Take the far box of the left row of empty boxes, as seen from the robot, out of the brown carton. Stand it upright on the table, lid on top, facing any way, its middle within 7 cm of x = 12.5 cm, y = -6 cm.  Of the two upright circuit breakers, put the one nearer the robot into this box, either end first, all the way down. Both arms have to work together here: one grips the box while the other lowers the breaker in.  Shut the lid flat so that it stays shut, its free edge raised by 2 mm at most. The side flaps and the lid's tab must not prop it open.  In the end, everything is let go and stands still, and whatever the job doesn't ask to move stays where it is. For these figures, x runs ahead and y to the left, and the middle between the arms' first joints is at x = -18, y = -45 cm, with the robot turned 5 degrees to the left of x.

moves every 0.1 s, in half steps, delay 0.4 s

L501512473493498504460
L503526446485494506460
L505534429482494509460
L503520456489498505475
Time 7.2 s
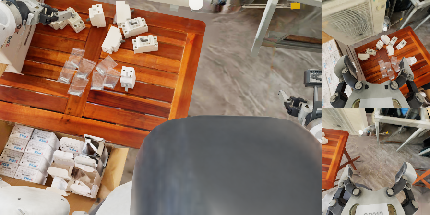C571 R589735345505557582600500493127e575730222 L428724404546558568582500443126e400696283

L503518456489498505487
L500526444485494508495
L505534429484494508500
L503520456489496505500
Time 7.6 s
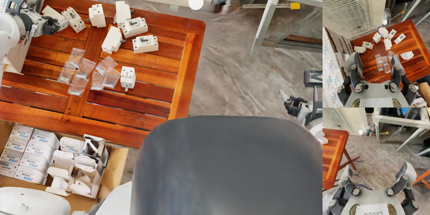C571 R589735345505557582600500493127e575730222 L429729395542565563584498446080e398696277

L503520456489496505500
L502524444485494506500
L505534429481494507500
L501520456489498505500
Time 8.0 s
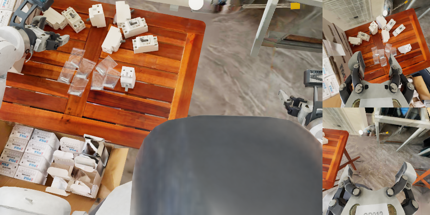C571 R589735345505557582600500493127e575730222 L429734384536573558586497450071e395697270

L503518456489498505500
L502524444485494508500
L505532431482494509500
L503520456489498505500
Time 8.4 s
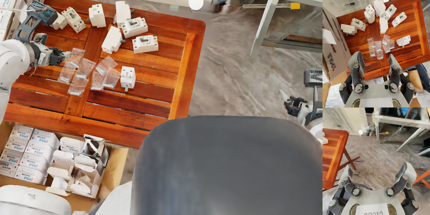C571 R589735345505557582600500493127e575730222 L430739373531580551588495453071e394697264

L503520456489496505500
L502526442485494506500
L507534428481494507500e481478474
L503520456489496505500e480474486
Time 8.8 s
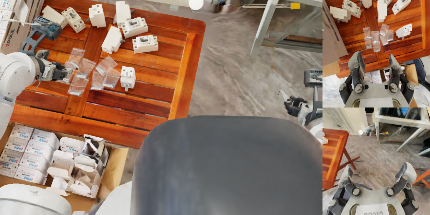C571 R589735345505557582600500493127e575730222 L430744363526586544590495457071e393696259

L503520456489498505500
L504526441485496506500
L506534426482494509500
L505522455489498505500e482472494
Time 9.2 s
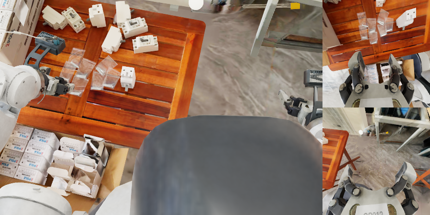C571 R589735345505557582600500493127e575730222 L431748353521591537592495461071e391694255

L507522455486498503500e478466502
L500528442484494508500
L506536426480494509500
L505522453489498505500
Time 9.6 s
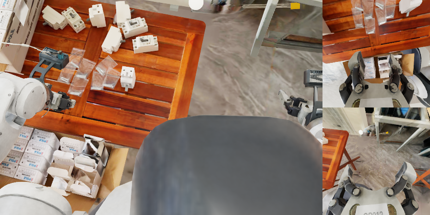C571 R589735345505557582600500493127e575730222 L431753343516594530594495465071e389692253

L504526458488498503500e484474508
L501532454487496505500e483470515
L500536451484496508500
L503528462489498505500
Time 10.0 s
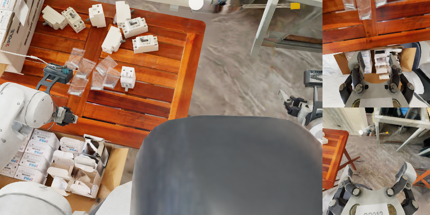C571 R589735345505557582600500493127e575730222 L432758332511597520595496469071e386687252

L503524479
L500524484e493486506
L498524484e492484508
L495522487
